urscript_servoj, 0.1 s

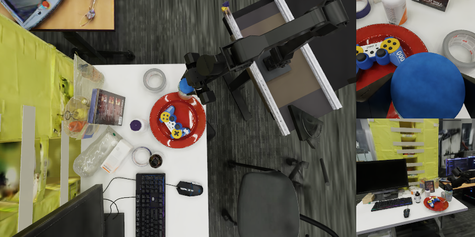R joints -6 89 69 -26 0 0, 429 -43 180, 68 -7 -73, -11 -99 -1, 55. Camera 523 89 890, -2 -5 -100, -90 44 -1
servoj([-0.0965, 1.5589, 1.1975, -0.4548, 0.0045, 0.0086])
rq_move(93)

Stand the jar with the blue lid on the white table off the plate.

servoj([-0.2126, 1.4568, 1.0080, -0.3697, 0.0061, 0.0032])
rq_move(213)
